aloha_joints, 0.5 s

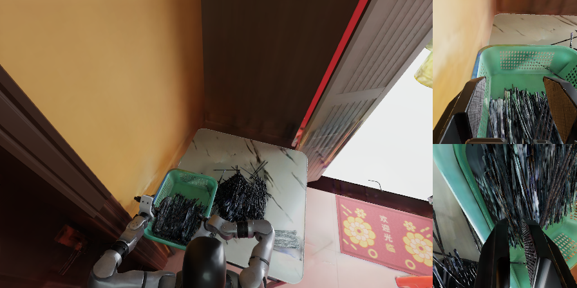R joints -82 -37 77 -26 -7 34 52, 247 54 136, 22 46 -86, 46 73 51, 11. L joints -21 118 -40 -24 -106 -15 -3, 331 234 248, 90 -25 -35, -26 -96 1, 49. Camera -56 -18 1102, 64 0 -77, 2 -100 1
[-0.359, 2.065, -0.693, -0.427, -1.847, -0.261, -0.044, 0.60, -1.436, -0.650, 1.338, -0.446, -0.128, 0.597, 0.908, 0.13]

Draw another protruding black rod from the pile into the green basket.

[-0.359, 2.065, -0.693, -0.427, -1.847, -0.261, -0.044, 0.61, -1.322, -0.980, 1.334, -0.748, -0.199, 0.462, 0.929, 0.12]
